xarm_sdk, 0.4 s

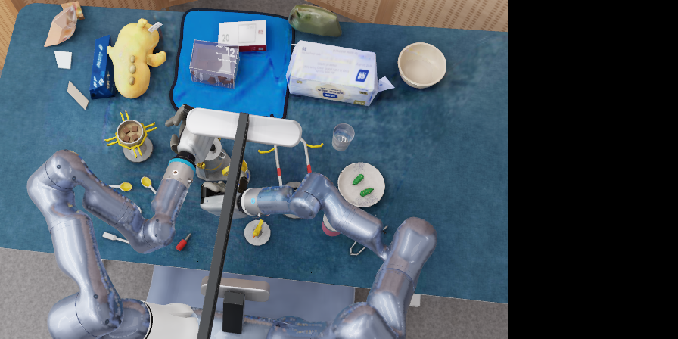R 373 57 91, 79 -12 -60, -38 68 -63, 49, tips -18 92 126, -32 136 139, -27 82 75, -44 82 67, -61 88 57. L 444 174 180, 20 28 -94, 83 -56 1, 28, tips 32 94 114, 58 124 134, 54 83 87, 90 89 99, 80 91 59. Camera -82 -48 1505, 32 3 -95, 11 -99 0
right.set_servo_cartesian([373.3, 56.7, 91.3, -133.6, 29.1, -123.7])
right.set_gripper_position(396)
right.move_thumb(-18.2, 92.5, 125.5)
right.move_index(-31.5, 136.3, 138.7)
right.move_middle(-27.0, 81.7, 74.6)
right.move_ring(-44.1, 82.4, 67.5)
right.move_little(-60.5, 87.9, 56.7)
left.set_servo_cartesian([444.2, 173.8, 179.8, 179.5, -20.2, 55.8])
left.set_gripper_position(230)
left.move_thumb(31.9, 93.6, 114.1)
left.move_index(58.5, 123.7, 133.9)
left.move_middle(54.2, 82.8, 86.7)
left.move_ring(90.1, 89.1, 99.4)
left.move_little(80.3, 90.8, 58.9)

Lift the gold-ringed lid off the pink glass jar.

right.set_servo_cartesian([343.9, 17.1, 112.3, -138.6, 29.2, -132.7])
right.set_gripper_position(392)
right.move_thumb(-18.1, 93.0, 125.1)
right.move_index(-31.6, 135.7, 138.6)
left.set_servo_cartesian([444.4, 173.8, 179.9, 179.5, -20.1, 55.9])
left.set_gripper_position(275)
left.move_thumb(31.8, 93.7, 113.9)
left.move_index(58.5, 123.1, 133.8)
